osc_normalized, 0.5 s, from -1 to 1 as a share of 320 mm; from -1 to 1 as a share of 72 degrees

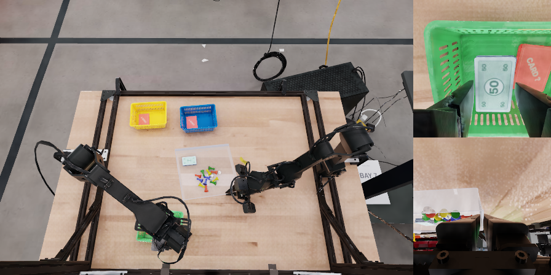R -96 -74 32, -12 77 -63, -99 -13 2, 2. L -222 152 63, 0 0 -100, 10 99 0, 33. Camera -315 5 1036, 41 1 -91, 1 -100 -1

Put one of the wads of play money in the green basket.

[0.000, 0.000, 0.000, 0.000, 0.000, 0.000, 1.00, 0.001, 0.001, -0.090, -0.001, 0.001, -0.004, 0.34]
